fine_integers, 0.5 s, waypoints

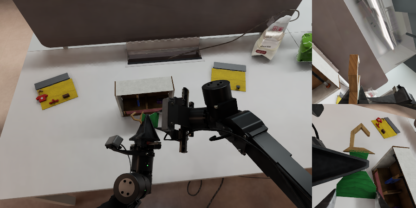R 411 -25 232, 26 84 -48, 96 -14 26, 43. L 413 14 240, 96 -13 25, -28 -47 84, 7. Camera 164 0 748, 51 -3 -86, -6 -100 0
41125,-2541,23232,-16616,-16714,-12336,4308,41253,1396,24045,13607,6696,16321,680

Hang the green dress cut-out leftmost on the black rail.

41100,-2412,23245,-16616,-16714,-12336,5780,41251,1417,23959,13604,6726,16358,0
